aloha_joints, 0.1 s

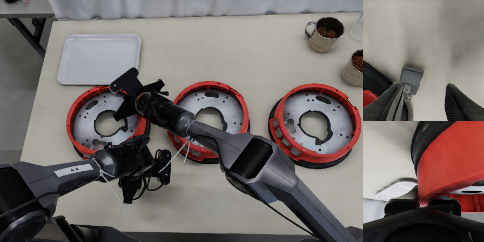R joints 54 147 -122 -20 25 26, 402 223 60, 50 48 -72, -69 73 0, 11. L joints -44 93 -37 18 48 34, 178 197 52, 7 26 -96, -100 3 -6, 40. Camera 0 1 853, 38 8 -92, 6 -100 -7
[-0.770, 1.630, -0.640, 0.317, 0.837, 0.601, 0.40, 0.949, 2.573, -2.121, -0.341, 0.438, 0.455, 0.11]

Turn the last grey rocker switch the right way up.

[-0.762, 1.678, -0.672, 0.357, 0.852, 0.723, 0.40, 0.949, 2.588, -2.121, -0.328, 0.432, 0.435, 0.00]
